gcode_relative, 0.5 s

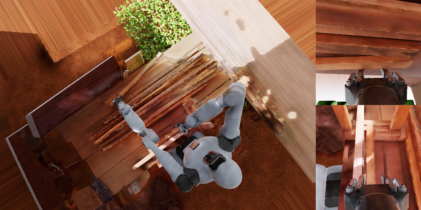R 253 9 141, 5 43 -90, 99 -11 0, 44. L 881 217 20, 74 4 -67, -5 100 0, 47. Camera 377 91 1531, 10 -9 -99, -67 -74 -1

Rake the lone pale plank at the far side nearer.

T1 G91 G1 X0.0 Y0.0 Z0.0 A0.0 B0.0 C0.0 S45.6
T2 G91 G1 X-16.9 Y-30.8 Z-0.7 A-0.5 B4.0 C-2.0 S45.6
